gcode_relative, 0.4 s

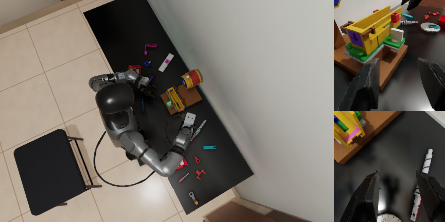R 312 -137 102, 45 43 -79, 73 -69 4, 44. L 220 102 103, 51 -83 -24, -85 -52 0, 45. Camera 87 -322 1257, 12 25 -96, 90 -44 0

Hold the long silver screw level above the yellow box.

T1 G91 G1 X0.4 Y-17.2 Z-14.6 A1.9 B-0.5 C-4.5 S44.3
T2 G91 G1 X0.0 Y0.0 Z0.0 A0.0 B0.0 C0.0 S45.6
